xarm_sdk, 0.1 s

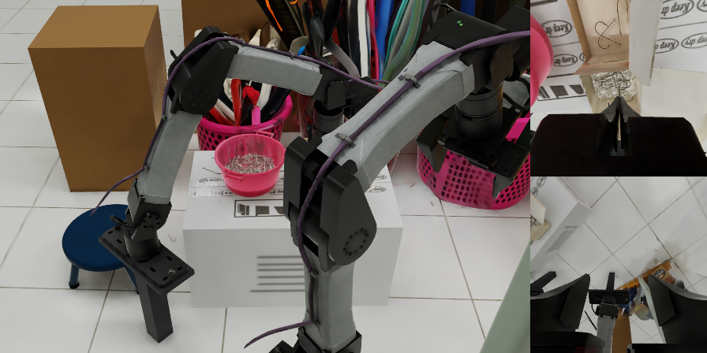R 274 -261 307, 49 0 -87, 2 -100 1, 87. L 359 60 70, 22 16 -96, 61 -79 0, 1. Camera -389 -486 806, 57 54 -62, 69 -72 0
right.set_servo_cartesian([274.1, -261.4, 306.8, 179.3, -29.4, 1.3])
right.set_gripper_position(850)
left.set_servo_cartesian([359.5, 60.1, 69.9, 179.8, -15.8, 37.5])
left.set_gripper_position(6)

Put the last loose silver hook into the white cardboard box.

right.set_servo_cartesian([274.0, -261.4, 306.9, 179.3, -29.4, 1.3])
left.set_servo_cartesian([360.9, 60.0, 54.2, 180.2, -15.7, 37.6])
left.set_gripper_position(0)
